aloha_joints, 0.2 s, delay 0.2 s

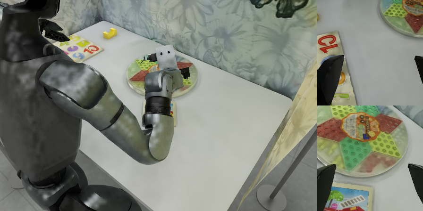R joints -34 -32 8 -29 12 62 33, 333 -89 116, 65 52 -55, 69 -71 15, 82. L joints -6 49 54 -43 1 86 -83, 222 284 180, 77 -29 -57, -34 -94 3, 82. Camera -156 -451 579, 55 46 -70, 64 -77 0
[-0.098, 0.847, 0.947, -0.743, 0.023, 1.497, -1.444, 1.00, -0.587, -0.558, 0.134, -0.510, 0.206, 1.090, 0.584, 1.00]

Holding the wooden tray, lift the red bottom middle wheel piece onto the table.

[-0.098, 0.847, 0.947, -0.743, 0.023, 1.497, -1.444, 1.00, -0.652, -0.718, 0.315, -0.492, 0.608, 1.068, 0.291, 1.00]
